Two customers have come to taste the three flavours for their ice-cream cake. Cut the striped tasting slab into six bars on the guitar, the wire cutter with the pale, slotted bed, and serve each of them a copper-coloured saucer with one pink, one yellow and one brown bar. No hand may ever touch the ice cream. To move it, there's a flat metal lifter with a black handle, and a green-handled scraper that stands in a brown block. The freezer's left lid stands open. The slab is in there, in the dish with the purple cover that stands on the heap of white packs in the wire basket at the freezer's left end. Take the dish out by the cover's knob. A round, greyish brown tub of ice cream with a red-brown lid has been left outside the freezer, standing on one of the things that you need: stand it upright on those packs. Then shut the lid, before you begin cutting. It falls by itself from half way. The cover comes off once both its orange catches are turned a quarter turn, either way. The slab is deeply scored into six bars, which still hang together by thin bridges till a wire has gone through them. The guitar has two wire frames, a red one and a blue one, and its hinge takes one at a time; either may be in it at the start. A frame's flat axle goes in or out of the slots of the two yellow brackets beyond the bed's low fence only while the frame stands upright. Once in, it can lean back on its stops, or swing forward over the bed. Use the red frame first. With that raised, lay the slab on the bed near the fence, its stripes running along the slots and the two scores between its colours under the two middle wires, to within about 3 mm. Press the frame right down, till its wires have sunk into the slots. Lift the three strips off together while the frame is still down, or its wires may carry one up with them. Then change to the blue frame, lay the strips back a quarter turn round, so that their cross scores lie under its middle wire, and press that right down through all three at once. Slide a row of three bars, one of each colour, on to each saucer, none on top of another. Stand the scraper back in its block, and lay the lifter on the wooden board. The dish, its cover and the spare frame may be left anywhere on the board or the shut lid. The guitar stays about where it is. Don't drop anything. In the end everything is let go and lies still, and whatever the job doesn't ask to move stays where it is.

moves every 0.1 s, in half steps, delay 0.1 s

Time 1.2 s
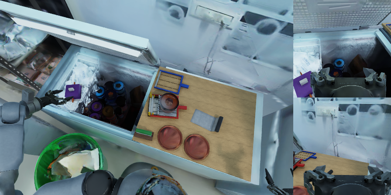C566 R644692257500526597600498501103e585710127 L385724359541566563587494450084e374677223

L470558527492484503495
L470558527494484502494e496492524
L472558528494484500500e496492526
L468564525492484503494
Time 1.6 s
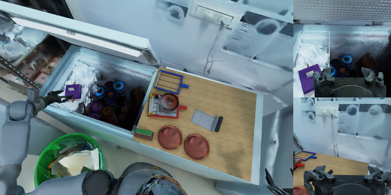C566 R644692257500526597600498501103e585710127 L379736366533569565592493461076e373678228

L470562525494484502500
L470560525494484502494
L470560527494484502500
L470558527494484502494
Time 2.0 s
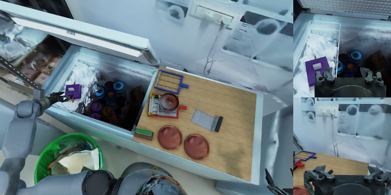C566 R644692257500526597600498501103e585710127 L373748371524573565596493473070e372678234

L468558527496484502500
L470558527496484502500
L468562525494484502500
L470560525496484502500
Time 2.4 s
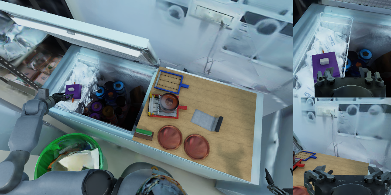C566 R644692257500526597600498501103e585710127 L367760377515575564599494484065e372679242

L468560525496484504500
L468560523494484504500
L468560525496484504500
L468556521496486504500
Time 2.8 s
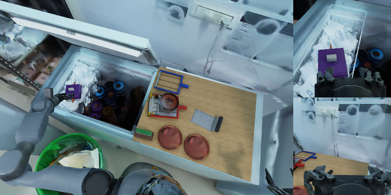C566 R644692257500526597600498501103e585710127 L362772383506577564600495496065e373679252

L471550512496488504500
L475538512498488504500
L482526503496494502500
L488520505498496502500
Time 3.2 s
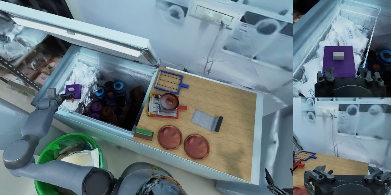C566 R644692257500526597600498501103e585710127 L357781386500578563600497504065e375680260

L484520505498494502500
L488522505498494502500
L488516505
L490516501498496502500
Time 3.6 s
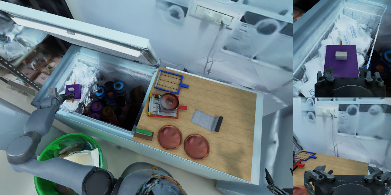C566 R644692257500526597600498501103e585710127 L356784388497578563600498508065e376680264

L490514501
L492512503
L492512501498496500500
L492512501
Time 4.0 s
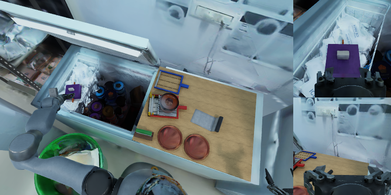C566 R644692257500526597600498501103e585710127 L354786389495578562600498510065e377680266

L494508500
L494506499
L498504498
hold
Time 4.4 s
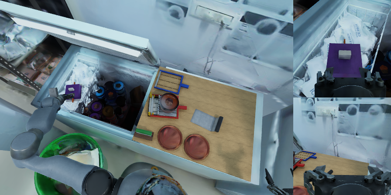C566 R644692257500526597600498501103e585710127 L354788389494579562599499511065e377680268

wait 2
L494504523
L488504545500502502500
L484508551500502502493
L477516540500500502493
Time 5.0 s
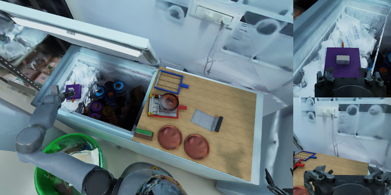C566 R644692257500526597600498501103e585710127 L354789395496579562600498509064e380681275

L477524534500500504487
L481526534500500502490
L485516517498498502460e526504542
L484502503500498504460e512492519
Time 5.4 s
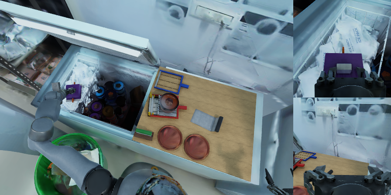C566 R644692257500526597600498501103e585710127 L353794402496579562600498509046e386684285

L492494501500500502460
L500496504500500500464
L502496506502500500464
L498496504502500500464
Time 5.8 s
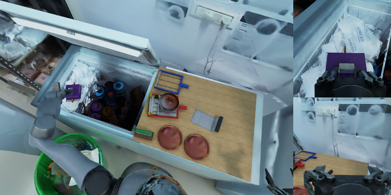C566 R644692257500526597600498501103e585710127 L351794402495579561600500509036e387683287

L498468502
L498440502
L499420510
L507420513
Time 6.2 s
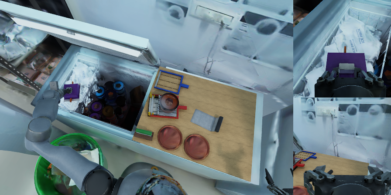C566 R644692257500526597600498501103e585710127 L350788401494580560600501509036e384681283

L511420515
L507422513
L507450511
L507476511
